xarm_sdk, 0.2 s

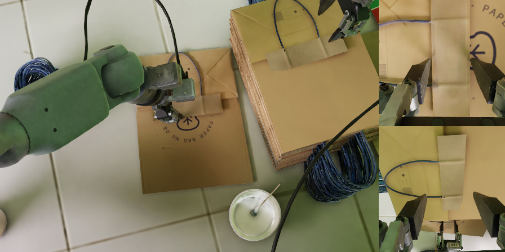R 564 -270 263, -4 17 -98, -97 -25 -1, 56. L 495 6 20, 8 -37 -93, -100 -8 -6, 48. Camera 121 1 1194, 27 -1 -96, -4 -100 0
right.set_servo_cartesian([564.5, -270.5, 262.8, -179.6, 10.1, -75.6])
right.set_gripper_position(473)
left.set_servo_cartesian([495.5, 6.3, 20.0, -176.5, -22.0, -86.7])
left.set_gripper_position(399)

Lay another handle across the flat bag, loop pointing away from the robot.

right.set_servo_cartesian([564.6, -270.5, 262.8, -179.6, 10.1, -75.5])
right.set_gripper_position(477)
left.set_servo_cartesian([495.8, 5.9, 20.1, -176.5, -22.0, -86.7])
left.set_gripper_position(519)
